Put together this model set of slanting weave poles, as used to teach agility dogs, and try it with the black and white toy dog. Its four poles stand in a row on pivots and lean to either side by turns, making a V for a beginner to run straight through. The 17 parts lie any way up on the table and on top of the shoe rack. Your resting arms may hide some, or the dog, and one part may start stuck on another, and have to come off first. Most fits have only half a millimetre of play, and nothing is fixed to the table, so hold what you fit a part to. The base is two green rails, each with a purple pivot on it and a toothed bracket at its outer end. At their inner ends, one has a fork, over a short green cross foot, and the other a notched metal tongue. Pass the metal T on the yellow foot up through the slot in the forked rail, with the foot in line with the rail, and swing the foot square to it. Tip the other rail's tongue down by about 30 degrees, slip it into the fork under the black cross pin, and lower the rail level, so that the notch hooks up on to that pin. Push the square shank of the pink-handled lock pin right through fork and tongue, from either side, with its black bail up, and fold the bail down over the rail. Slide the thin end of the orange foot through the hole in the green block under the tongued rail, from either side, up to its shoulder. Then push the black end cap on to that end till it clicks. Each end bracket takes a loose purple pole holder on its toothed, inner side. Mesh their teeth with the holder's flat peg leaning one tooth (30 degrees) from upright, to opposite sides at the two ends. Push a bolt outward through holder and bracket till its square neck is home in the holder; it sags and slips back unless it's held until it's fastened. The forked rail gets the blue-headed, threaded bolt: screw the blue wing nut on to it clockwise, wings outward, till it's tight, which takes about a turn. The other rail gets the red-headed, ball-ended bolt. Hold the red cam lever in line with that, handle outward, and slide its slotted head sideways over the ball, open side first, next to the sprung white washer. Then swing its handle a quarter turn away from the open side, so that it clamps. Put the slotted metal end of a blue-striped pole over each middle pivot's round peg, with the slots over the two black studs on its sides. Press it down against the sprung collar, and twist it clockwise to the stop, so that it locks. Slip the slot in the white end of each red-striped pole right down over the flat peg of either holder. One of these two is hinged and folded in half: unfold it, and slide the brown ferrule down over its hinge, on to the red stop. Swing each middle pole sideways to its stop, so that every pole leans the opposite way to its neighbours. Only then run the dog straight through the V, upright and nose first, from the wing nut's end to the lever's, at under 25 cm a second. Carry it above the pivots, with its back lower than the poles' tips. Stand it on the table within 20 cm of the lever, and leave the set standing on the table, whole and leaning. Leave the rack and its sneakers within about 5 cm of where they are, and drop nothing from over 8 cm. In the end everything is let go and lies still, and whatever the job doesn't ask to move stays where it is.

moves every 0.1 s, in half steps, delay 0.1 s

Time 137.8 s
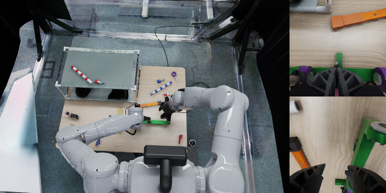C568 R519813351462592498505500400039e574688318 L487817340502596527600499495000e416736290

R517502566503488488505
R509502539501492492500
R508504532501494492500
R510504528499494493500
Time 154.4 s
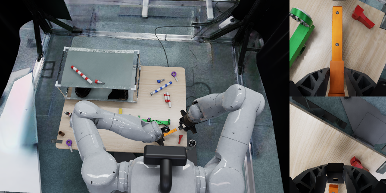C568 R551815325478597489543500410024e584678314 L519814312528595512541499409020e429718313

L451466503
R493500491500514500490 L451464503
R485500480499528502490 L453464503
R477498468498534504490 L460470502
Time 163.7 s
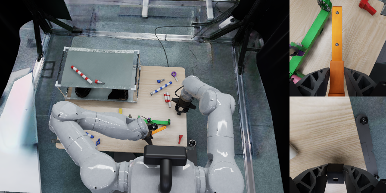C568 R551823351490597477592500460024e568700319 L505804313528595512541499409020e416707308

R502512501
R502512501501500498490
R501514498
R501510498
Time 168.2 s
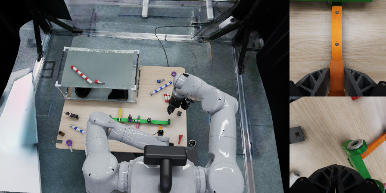C568 R532813347478591465440459431000e571698319 L519825305504597526600497493020e444737308

R484498493492530494500 Le514482519
R485498494492528494500 L500498504
R491500496497516497500
R495500498
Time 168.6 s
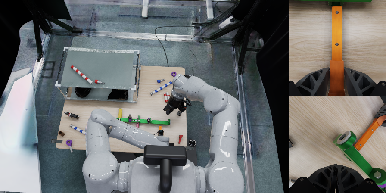C568 R530813346476591465427460445000e573699319 L520825305505597526600497493020e445735310

hold
R498498504
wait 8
R492520492499502502500
R487538485
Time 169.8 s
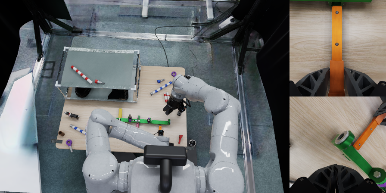C568 R529814347475591466427459445000e573700318 L519825305504597526600497493020e445735310

R486540481
R488532484
R490528489499502502500
R490524487e478508501
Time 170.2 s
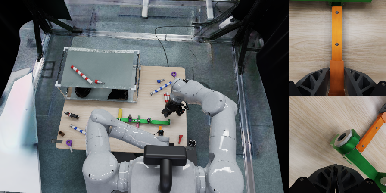C568 R527821344474590466427458446000e571704318 L519825305504597526600497493020e445735310

R495516491e474500504
R504512491
R501508494
R497510488
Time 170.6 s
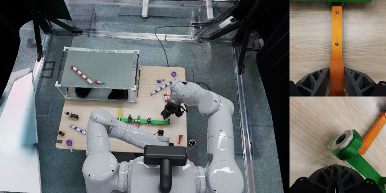C568 R526823342473590466427458447000e569705318 L519825305504597526600497493020e445735310

R498508490
R497504486
R498502484
R499500488e490490502
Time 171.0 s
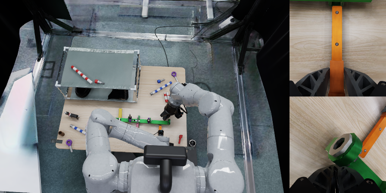C568 R526824340474590465427458446000e569704318 L519825305504597526600497493020e445735310

Re488492503
hold
hold
hold
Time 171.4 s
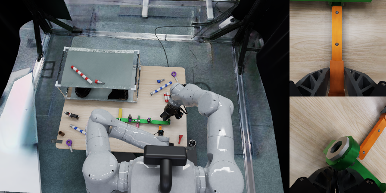C568 R526824340473590466427458447000e568703319 L519825305504597526600497493020e445735310

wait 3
L498504504
L497508507502500501490
L497508507503502503490
L499506506e512488512
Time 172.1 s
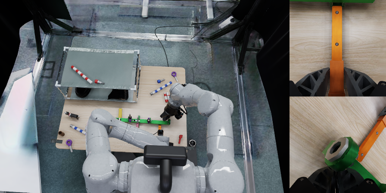C568 R526824340474590466427458447000e568703319 L519826306503596526600499493020e446735310

L501504503e510488511
L500500504
L499500502
hold
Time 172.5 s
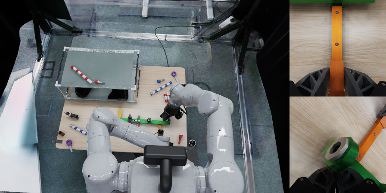C568 R526824340474590466427458447000e568703319 L519826306503596527600499492020e447733312

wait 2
L502500501
hold
L503500503
L502498505
L502500505e508486512
L503500503e510484513
L500500504
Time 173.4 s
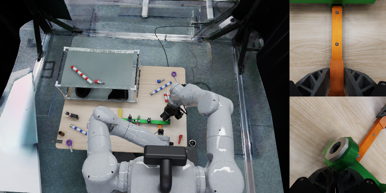C568 R526824340474590466427458447000e568703319 L519826307503596527600499492020e448732312

L498500504
hold
L499498502
Le509486510
L502498501e510484511
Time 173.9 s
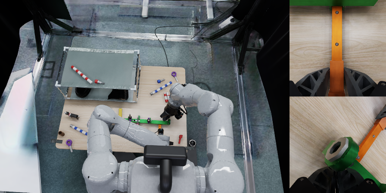C568 R526824340474590466427458447000e568703319 L519826307503596526600499493020e449731314

L503500503
hold
hold
L500502500
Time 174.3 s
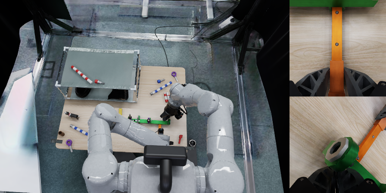C568 R526824340474590466427458447000e568703319 L519826308503596527600499492020e450729315

L500500500
L497498501e505486509
L499498502e507486509
hold
L502500505
L502500510
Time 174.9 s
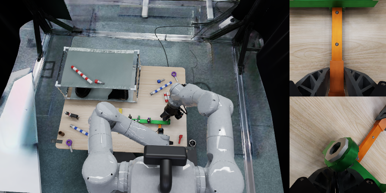C568 R526824340474590466427458447000e568703319 L519826308503596527600499492020e451728316

L501500507
hold
hold
hold
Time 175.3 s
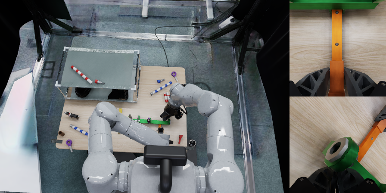C568 R526824340474590466427458447000e568703319 L519826309503596527600499492020e451728316

L503500508
L502498516
L502498520
L502498520
L503498523
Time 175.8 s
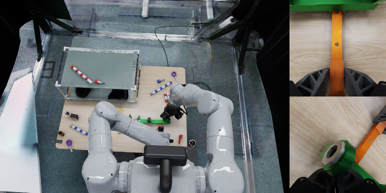C568 R526824340474590466427458446000e568703319 L519826310503597526600499491020e450727316

L503498528
R500500496 L502498525
R500500496 L501498522
R500500496 L502498525
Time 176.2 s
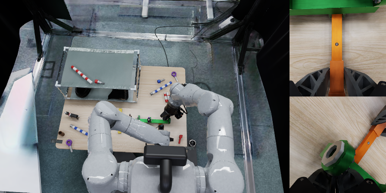C568 R526824340474590466427458446000e568703319 L520827312503597525600499491020e450727316

R500500496 L501498527
R498502495 L502496529505496498490
R499502493 L502496531505496498490
R499502493 L502498536505496498490
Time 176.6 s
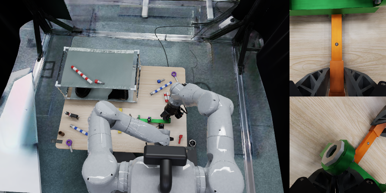C568 R526824341474591467427459446000e568703319 L520826313503597525600499491020e450726316

R498502490 L501498533504498500490
R498502490 L500496530506498501490
R498502490 L499496528507498499490
R497502492 L500498520
